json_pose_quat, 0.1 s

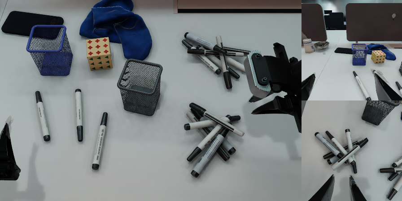R 324 -196 120, -1 59 -81, 100 8 5, 25. L 247 291 160, 100 -3 -1, -3 -100 1, 88. Camera -24 -16 687, 53 3 -85, 1 -100 -2
{"right": {"position": [0.324, -0.196, 0.120], "rotation": [0.213, -0.638, -0.704, -0.227], "gripper": 0.025}, "left": {"position": [0.247, 0.291, 0.160], "rotation": [0.012, 0.712, -0.007, 0.702], "gripper": 0.088}}

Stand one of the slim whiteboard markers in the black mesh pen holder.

{"right": {"position": [0.312, -0.188, 0.115], "rotation": [0.159, -0.763, -0.588, -0.219], "gripper": 0.024}}
